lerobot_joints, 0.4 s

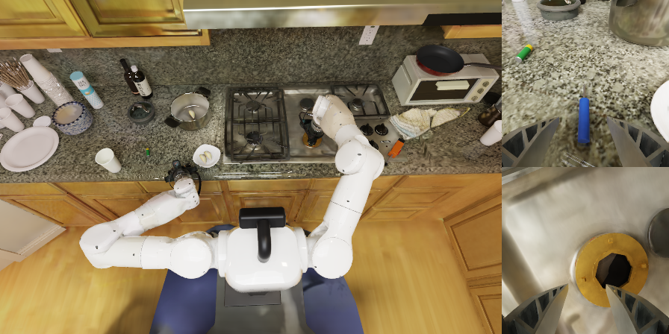R joints 32 -68 -67 -59 73 26 53, 585 -272 44, 20 0 -98, 90 -40 18, 39. L joints 154 3 -130 -135 -107 -4 67, 446 371 29, 75 34 -57, 41 -91 0, 47. Camera -160 18 1092, 49 1 -87, 0 -100 -2
{"right_j1.pos": 32.2, "right_j2.pos": -68.2, "right_j3.pos": -66.5, "right_j4.pos": -59.1, "right_j5.pos": 72.6, "right_j6.pos": 26.3, "right_j7.pos": 53.2, "right_grip.pos": 46, "left_j1.pos": 154.4, "left_j2.pos": 2.6, "left_j3.pos": -130.5, "left_j4.pos": -135.0, "left_j5.pos": -107.0, "left_j6.pos": -3.8, "left_j7.pos": 66.8, "left_grip.pos": 55}

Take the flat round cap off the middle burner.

{"right_j1.pos": 27.9, "right_j2.pos": -72.4, "right_j3.pos": -68.2, "right_j4.pos": -52.6, "right_j5.pos": 67.1, "right_j6.pos": 17.4, "right_j7.pos": 58.9, "right_grip.pos": 45, "left_j1.pos": 154.4, "left_j2.pos": 2.6, "left_j3.pos": -130.5, "left_j4.pos": -135.0, "left_j5.pos": -107.0, "left_j6.pos": -3.8, "left_j7.pos": 66.8, "left_grip.pos": 54}
